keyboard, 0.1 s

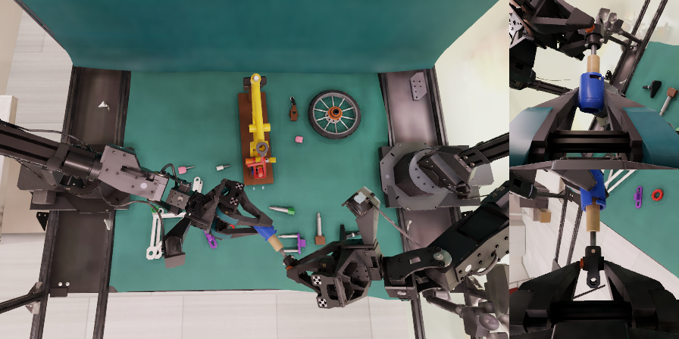R 82 475 -69, -80 60 -9, 56 78 27, 25. L 25 492 4, 93 10 -35, -24 90 -37, 27. Camera 793, 2 97 22, 100 -2 0

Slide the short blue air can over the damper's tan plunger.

R> x25 L> d2 s2 x27
